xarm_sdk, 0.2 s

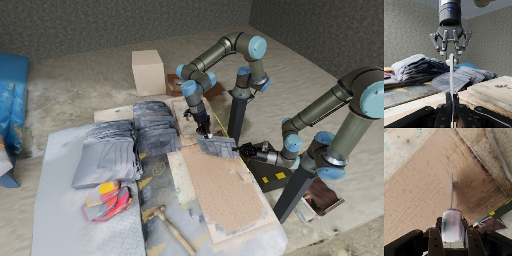R 548 81 190, -25 25 -94, -73 -68 2, 31. L 434 196 139, 74 -68 -5, -68 -74 -4, 5. Camera 959 823 1057, -28 -66 -70, -92 40 0
right.set_servo_cartesian([548.2, 81.4, 189.5, 178.9, 20.5, -47.5])
right.set_gripper_position(298)
left.set_servo_cartesian([434.5, 196.2, 139.0, -141.0, -86.6, -81.5])
left.set_gripper_position(45)

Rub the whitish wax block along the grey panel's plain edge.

right.set_servo_cartesian([556.1, 71.6, 182.5, 178.7, 21.1, -47.6])
right.set_gripper_position(0)
left.set_servo_cartesian([434.5, 196.3, 138.9, -141.0, -86.6, -81.6])
left.set_gripper_position(3)
